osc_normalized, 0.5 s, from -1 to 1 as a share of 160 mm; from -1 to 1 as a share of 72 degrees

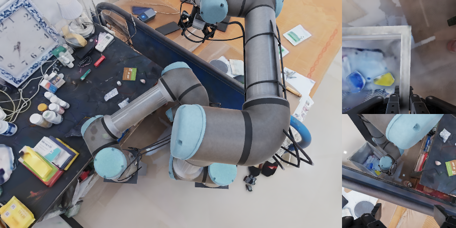R 536 -83 1000, -4 13 -99, 25 96 12, 88. L 412 -145 323, 8 -12 -99, 84 55 0, 15. Camera -32 -13 1698, 30 1 -95, 5 -100 1

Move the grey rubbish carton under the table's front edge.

[0.000, 0.000, 0.000, 0.000, 0.000, 0.000, -1.00, 0.081, 0.267, -0.001, -0.004, -0.001, -0.272, 1.00]
